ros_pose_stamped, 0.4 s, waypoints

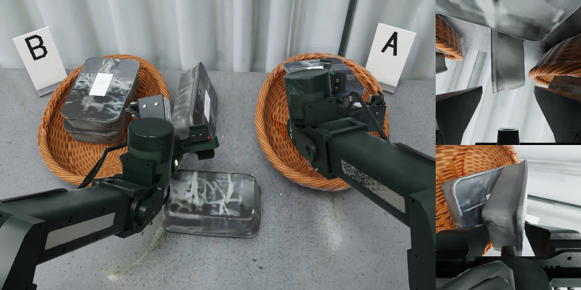R 581 -159 130, 84 -30 -45, 47 -1 88, 52. L 520 107 103, 90 -13 -41, 2 96 -27, 69. Camera -1 1 699, 64 5 -77, 4 -100 -3
right_pose: {position: {x: 0.5810, y: -0.1585, z: 0.1300}, orientation: {x: 0.659, y: 0.539, z: 0.270, w: 0.450}}
right_gripper: {position: 0.0525}
left_pose: {position: {x: 0.5202, y: 0.1074, z: 0.1033}, orientation: {x: -0.065, y: 0.838, z: -0.119, w: 0.528}}
left_gripper: {position: 0.0688}

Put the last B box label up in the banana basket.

right_pose: {position: {x: 0.5814, y: -0.1625, z: 0.1205}, orientation: {x: 0.664, y: 0.524, z: 0.269, w: 0.461}}
right_gripper: {position: 0.0113}
left_gripper: {position: 0.0678}
